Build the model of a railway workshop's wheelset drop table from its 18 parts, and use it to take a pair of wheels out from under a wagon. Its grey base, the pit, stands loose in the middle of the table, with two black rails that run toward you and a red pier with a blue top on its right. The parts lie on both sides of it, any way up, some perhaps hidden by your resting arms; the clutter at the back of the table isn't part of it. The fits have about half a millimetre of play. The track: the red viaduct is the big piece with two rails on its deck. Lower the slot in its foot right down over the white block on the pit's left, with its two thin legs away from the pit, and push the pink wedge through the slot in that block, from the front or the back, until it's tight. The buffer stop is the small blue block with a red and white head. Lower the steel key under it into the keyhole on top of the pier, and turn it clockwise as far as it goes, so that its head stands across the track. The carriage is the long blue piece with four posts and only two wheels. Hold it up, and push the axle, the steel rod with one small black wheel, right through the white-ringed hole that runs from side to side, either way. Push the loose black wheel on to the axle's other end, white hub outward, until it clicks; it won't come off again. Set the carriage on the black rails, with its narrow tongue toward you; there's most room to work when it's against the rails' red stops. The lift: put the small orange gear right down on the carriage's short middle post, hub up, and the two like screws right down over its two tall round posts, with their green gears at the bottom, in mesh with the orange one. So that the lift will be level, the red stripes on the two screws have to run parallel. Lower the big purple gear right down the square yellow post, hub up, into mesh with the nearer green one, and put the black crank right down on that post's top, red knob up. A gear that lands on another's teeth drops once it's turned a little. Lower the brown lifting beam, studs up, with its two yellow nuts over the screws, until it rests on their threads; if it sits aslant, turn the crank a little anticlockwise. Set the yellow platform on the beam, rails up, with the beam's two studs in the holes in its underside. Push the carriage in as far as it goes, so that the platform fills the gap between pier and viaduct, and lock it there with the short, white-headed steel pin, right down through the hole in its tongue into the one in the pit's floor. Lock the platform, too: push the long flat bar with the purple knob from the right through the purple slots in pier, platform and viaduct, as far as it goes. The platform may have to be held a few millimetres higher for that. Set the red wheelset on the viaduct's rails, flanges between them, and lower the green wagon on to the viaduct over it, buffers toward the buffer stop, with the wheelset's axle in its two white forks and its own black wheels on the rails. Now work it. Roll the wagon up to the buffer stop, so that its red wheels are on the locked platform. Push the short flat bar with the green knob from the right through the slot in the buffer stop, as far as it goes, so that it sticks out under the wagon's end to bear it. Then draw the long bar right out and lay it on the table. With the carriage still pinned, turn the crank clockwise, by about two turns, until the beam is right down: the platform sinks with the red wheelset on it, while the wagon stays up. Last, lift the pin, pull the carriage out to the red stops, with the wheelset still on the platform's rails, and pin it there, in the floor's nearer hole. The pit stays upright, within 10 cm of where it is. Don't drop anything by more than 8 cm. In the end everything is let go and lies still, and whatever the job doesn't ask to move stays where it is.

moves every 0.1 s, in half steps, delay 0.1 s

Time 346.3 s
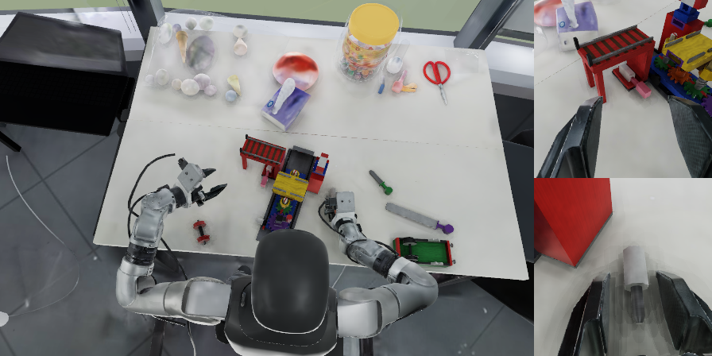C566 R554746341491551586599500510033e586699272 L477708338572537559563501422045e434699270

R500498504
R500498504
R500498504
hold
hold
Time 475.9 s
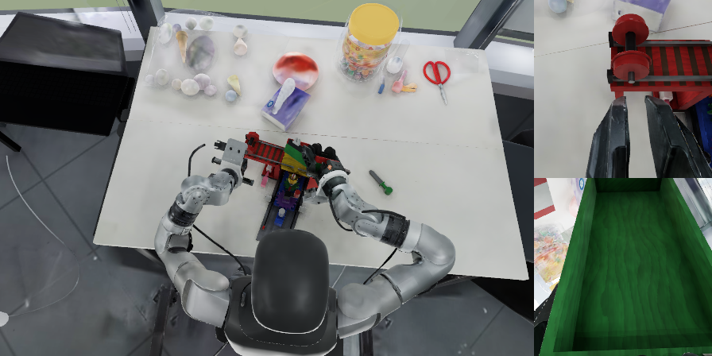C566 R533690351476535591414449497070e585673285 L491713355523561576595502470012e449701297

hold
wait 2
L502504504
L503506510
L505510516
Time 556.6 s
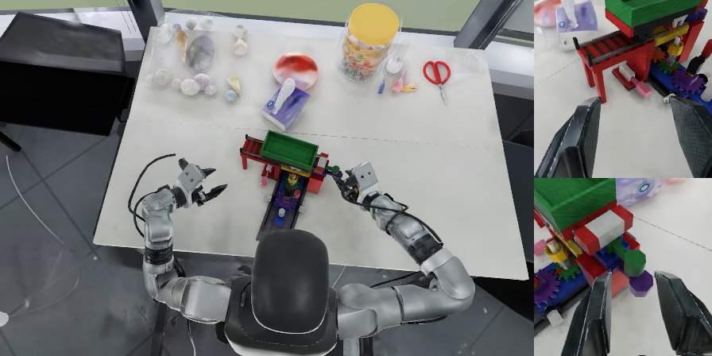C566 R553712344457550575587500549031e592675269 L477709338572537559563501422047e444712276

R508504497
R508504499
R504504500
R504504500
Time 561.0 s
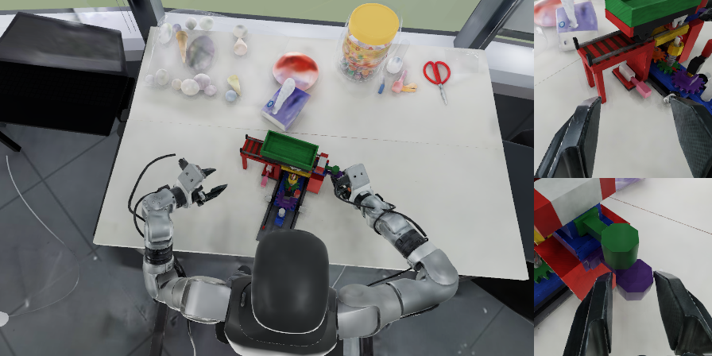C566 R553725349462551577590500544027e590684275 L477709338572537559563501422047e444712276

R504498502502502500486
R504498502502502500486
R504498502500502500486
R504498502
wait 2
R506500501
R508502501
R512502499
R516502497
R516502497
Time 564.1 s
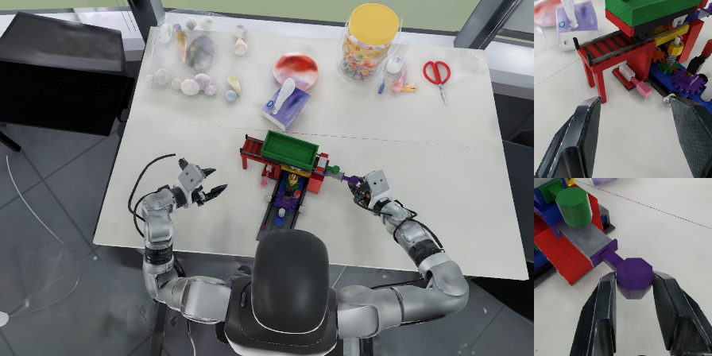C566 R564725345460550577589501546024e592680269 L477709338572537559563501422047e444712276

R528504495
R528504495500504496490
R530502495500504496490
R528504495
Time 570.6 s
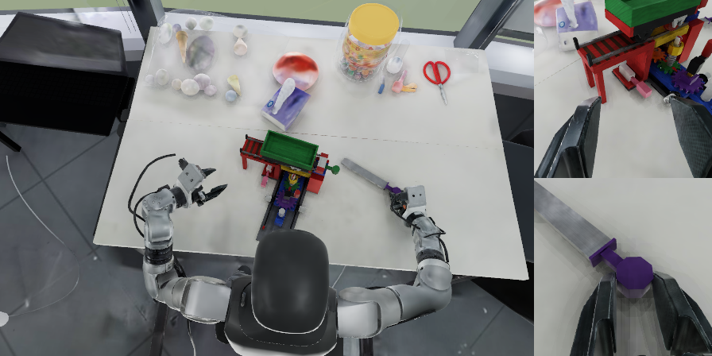C566 R600744344486553584598499517024e590692270 L477709338572537559563501422047e444712276

hold
hold
hold
hold
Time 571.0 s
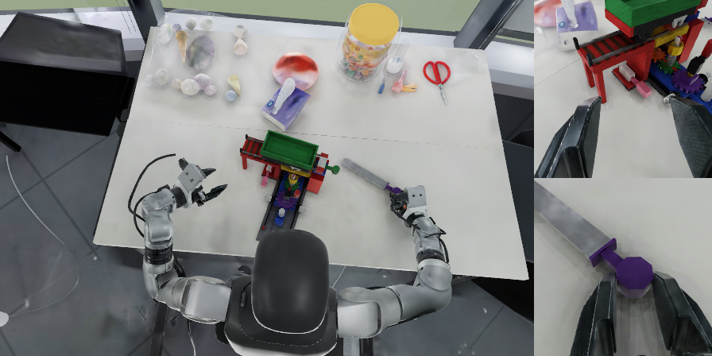C566 R600744343486553584598498517024e590692270 L477709338572537559563501422047e444712276

hold
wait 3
R500502500
R500504500
R502508498
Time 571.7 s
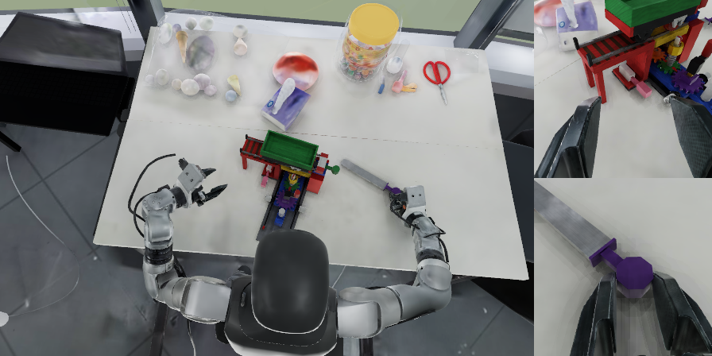C566 R599744344486553584598498518024e590692271 L477709338572537559563501422047e444712276

R502510498
R502510498
R504510496
R504508496
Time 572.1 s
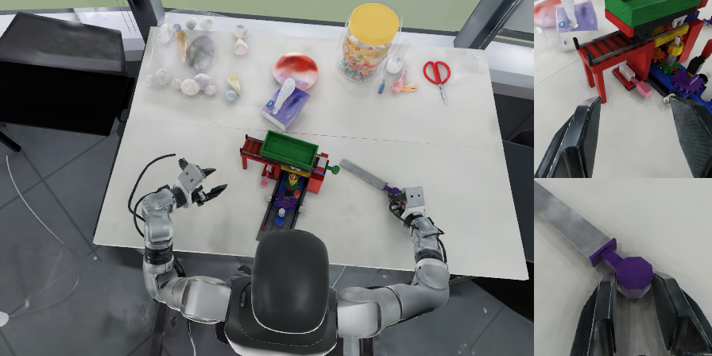C566 R599745344485552584598498518024e589693271 L477709338572537559563501422047e444712276

R504510496
R504508496
R502506496
R502506496
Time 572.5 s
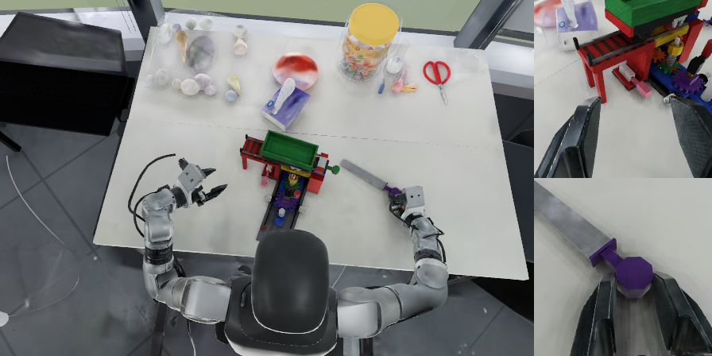C566 R599746344485552584598498518024e589694271 L477709338572537559563501422047e444712276

R502506496
R502506496
R502506496
R502506496
R502506496
R502504496
R500504496
R500500500
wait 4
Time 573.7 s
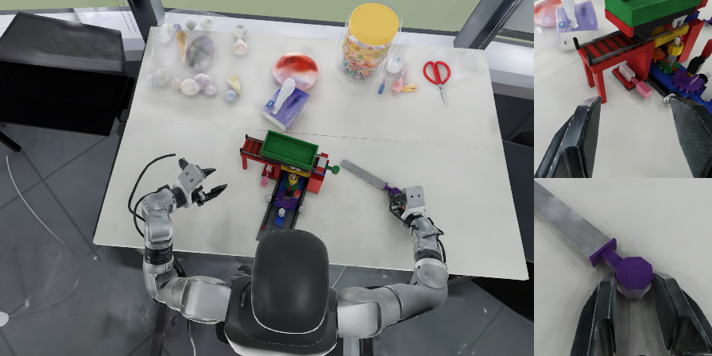C566 R599746344485552584598498518024e589694271 L477709338572537559563501422047e444712276

R500500500502500500514
R500500500502500500513
R502496498502500500509
R499490494
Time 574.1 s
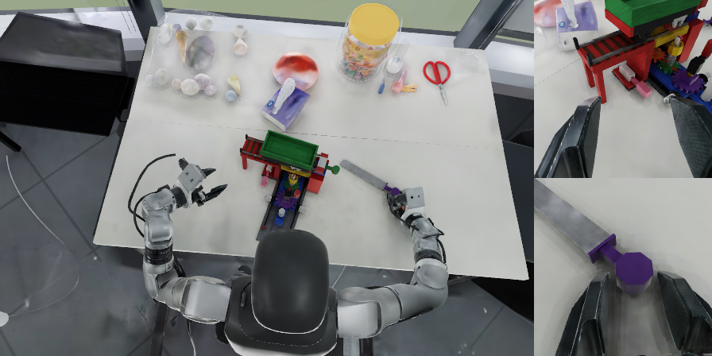C566 R600746343486553584598498518035e589694271 L477709338572537559563501422047e444712276

R503484486
R504480480
R503468470
R505460463506500501500
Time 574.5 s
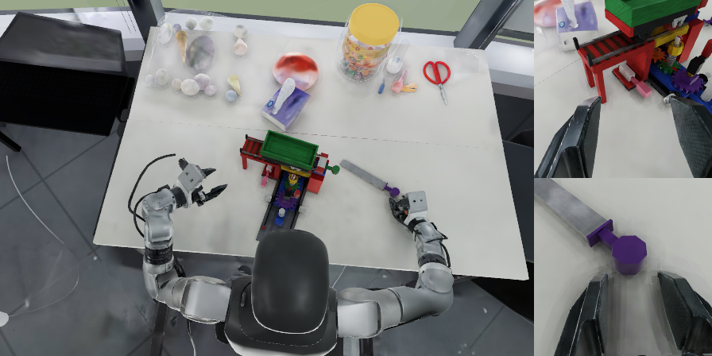C566 R601746339486555582598497519035e590691268 L477709338572537559563501422047e444712276

R498466480508500503500
R494478501508500503500
R497484508506500501500
R503488506
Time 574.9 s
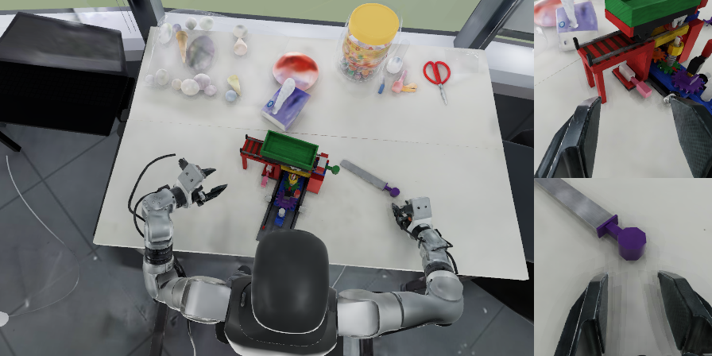C566 R601742334485554583598498519035e592687264 L477709338572537559563501422047e444712276

R505488506
R505488506
R505490506
R503492506
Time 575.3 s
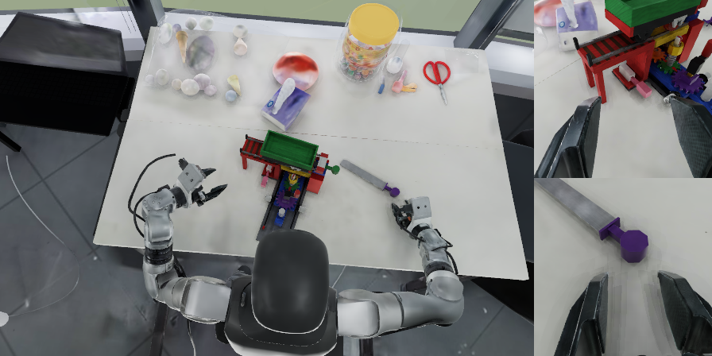C566 R601742335485554583598498519035e592687264 L477709338572537559563501422047e444712276

R502496504
hold
hold
hold
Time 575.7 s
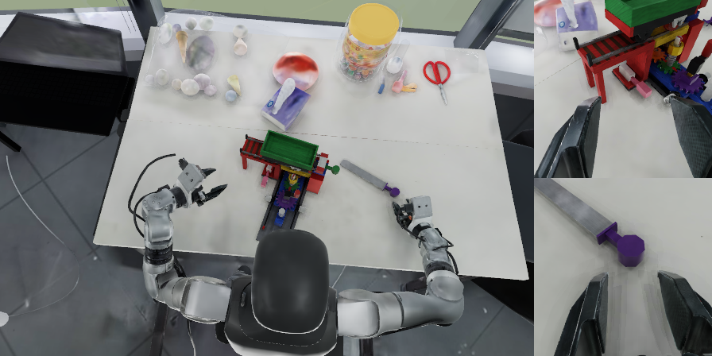C566 R601741335485553584598497519035e592687264 L477708338572537559563501422047e444712276

hold
L524502496502504496484
L549504489503508494484
L573510483505512491490
L581512481507514491500
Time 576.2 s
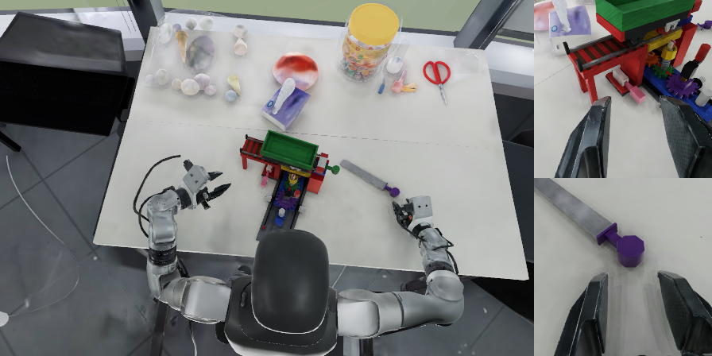C566 R601741335485553584598497519035e592687264 L482709337574534557561500421032e446714275

L584516478507514491500
L555512485506510495500
L555518485506508495500
L563524484505510493500
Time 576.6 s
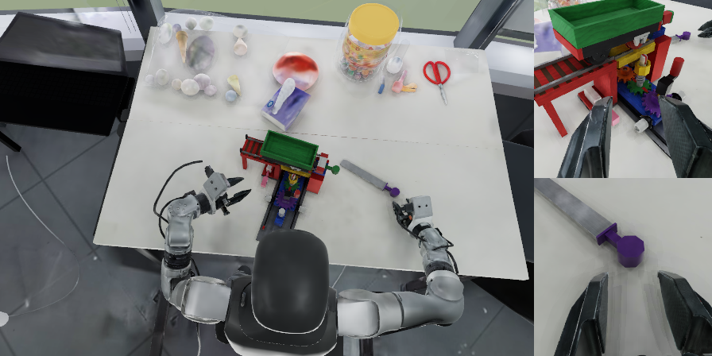C566 R601741335485553584598497519035e592687264 L494711334580527553555500417031e452718274

L579530481505512491500
L555520487506508495500
L553524487504508496500
L553528485504508496500
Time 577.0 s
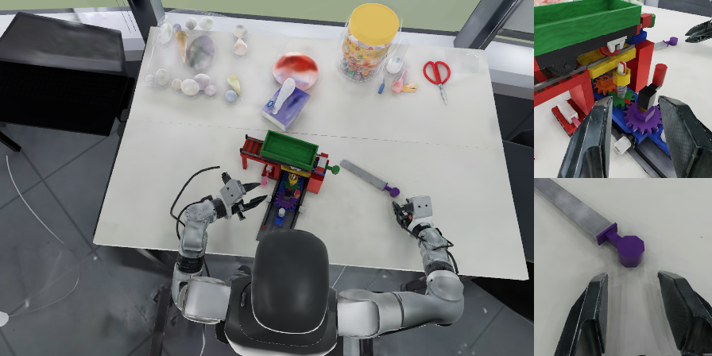C566 R601741335485553584598497519035e592687264 L505714331584522550551500414031e457721271

L559530485503510494500
L551526485503510494500
L539520488504508496500
L533516493
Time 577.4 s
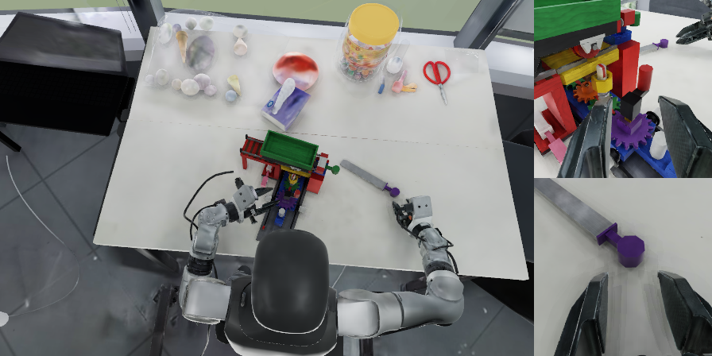C566 R601741335485553584598497519035e592687264 L513719330587518546547500412031e461723269

L530512497
L528510497
L526506500
L526504500502504496500
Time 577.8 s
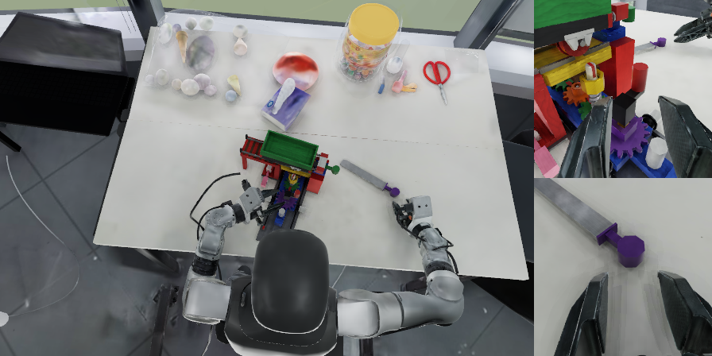C566 R601741335485553584598497519035e592687264 L516721330587518546546501411031e463724269

L526504498
L524504498
L522500498
L518498496
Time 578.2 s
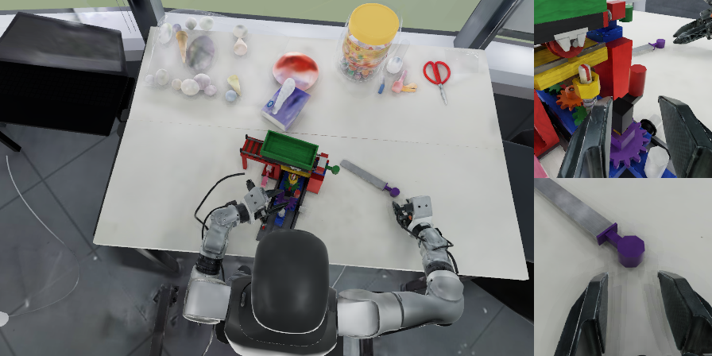C566 R601741335485553584598497519035e592687264 L519722330588517545546500411031e464724269

L514498495
L510498495
L510498495
L510496495
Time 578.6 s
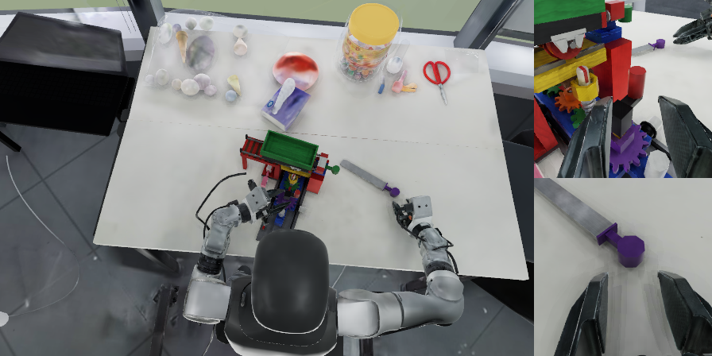C566 R601741335485553584598497519035e592687264 L520723330588517545546500411031e465724270

L510496495
L508498497
L504498498
hold
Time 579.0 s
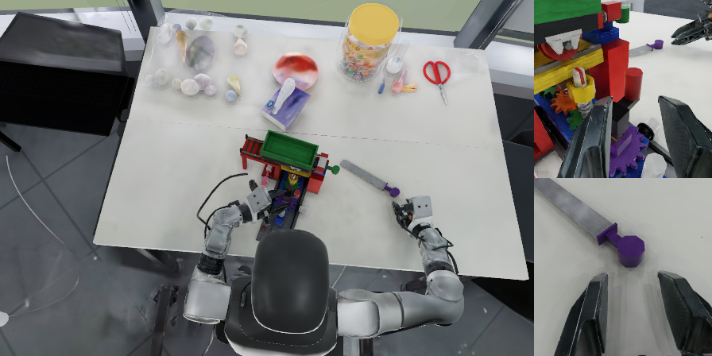C566 R601741335485553584598497519035e592687264 L521722330588516544545500411031e465724270

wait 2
L512500505
L523502510502502500500
L519504510
L515510509
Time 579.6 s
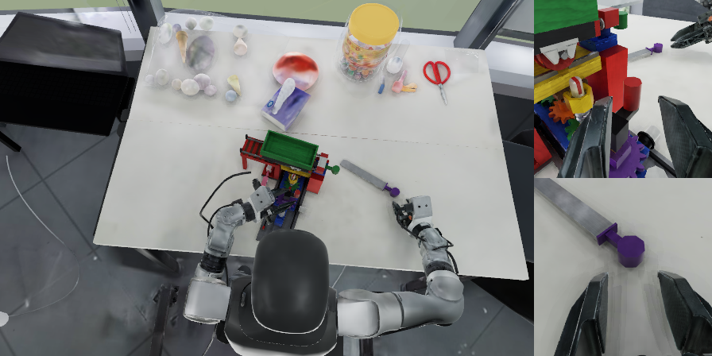C566 R601741335485553584598497519035e592687264 L523722331589515544544501410031e466724271

L515508509
L517508508
L515506509
L511506505
